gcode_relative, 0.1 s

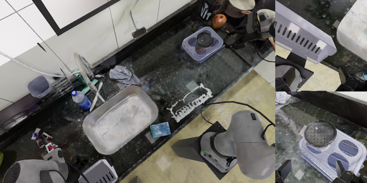R 408 -733 199, 53 40 -75, 58 -82 -2, 88. L 300 291 208, -28 -20 -94, 57 -82 0, 88. Camera 254 44 1027, 25 -19 -95, -61 -80 0

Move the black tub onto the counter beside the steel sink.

T1 G91 G1 X3.0 Y2.0 Z-4.4 A-0.1 B0.1 C0.0 S88.4
